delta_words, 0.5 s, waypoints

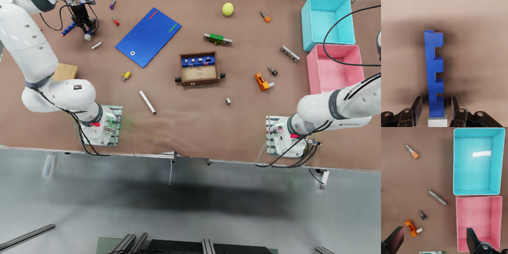R 637 541 739, 0 100 -4, 100 -1 -9, 85. L -624 1022 826, -5 96 -29, 98 -1 -21, 44. Camera 1035, 0 98 22, 100 0 0

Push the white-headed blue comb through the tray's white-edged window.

L up 4 near 2 tipaway 0 open 1
